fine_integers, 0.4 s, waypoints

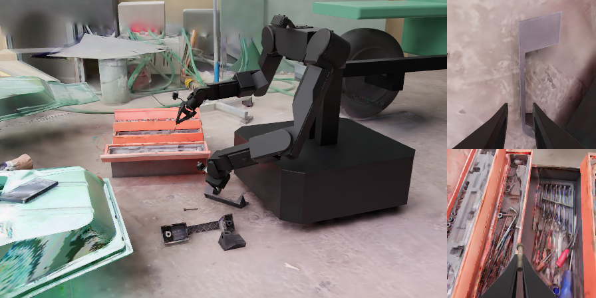R 399 -442 267, 67 -1 -75, -8 -99 -6, 5. L 335 -26 83, -20 -35 -92, -78 -51 37, 29. Camera 943 1687 925, -32 -88 -34, -94 34 0
39878,-44248,26729,-29080,1511,-11083,538,33497,-2597,8250,24189,-12586,-263,2869

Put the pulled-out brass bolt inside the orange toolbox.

39427,-48790,23244,-29729,3120,-11482,0,33270,-2782,7930,24249,-12468,-403,2988
